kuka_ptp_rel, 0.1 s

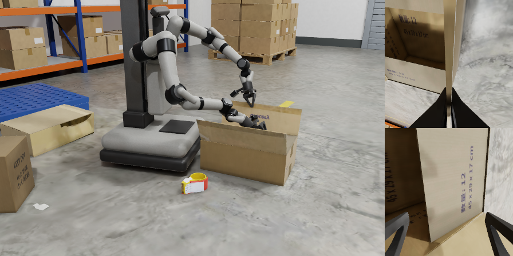R joints -21 24 -52 -90 -32 47 -17, 592 -79 205, 70 4 -72, 71 -18 68, 89. L joints -60 52 -75 -84 -78 -37 -6, 509 199 297, 29 -32 -90, 16 94 -29, 3. Torso joints 66. Base. Camera 713 -1783 877, -25 90 -34, 96 27 0

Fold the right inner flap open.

R: PTP_REL {A1 -0.09, A2 -0.35, A3 0.00, A4 0.84, A5 -0.17, A6 -0.70, A7 0.01}
L: GRIP(0.0)
